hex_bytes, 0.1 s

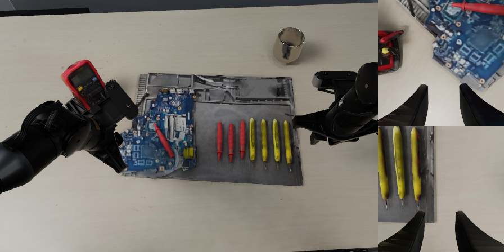R 278 601 287, -1 100 8, 100 2 -9, 29. L -165 597 289, 6 92 38, 63 26 -73, 29. Camera 715, 0 89 46, 100 0 0

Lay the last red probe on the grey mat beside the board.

7F189A7EA7F982D809B2088B8298587B57BD8C9B29
